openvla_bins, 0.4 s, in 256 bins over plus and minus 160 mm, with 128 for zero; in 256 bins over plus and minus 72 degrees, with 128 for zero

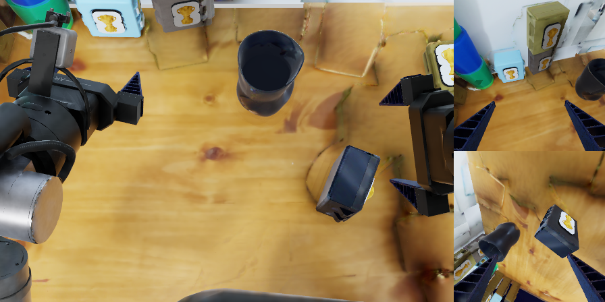R 220 -12 752, -21 -7 97, 16 98 11, 103. L -173 -111 761, 21 -59 78, 97 22 -9, 103. Camera 926, 0 -27 -96

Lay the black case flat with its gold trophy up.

117 153 151 98 137 174 255 128 128 128 128 128 128 255
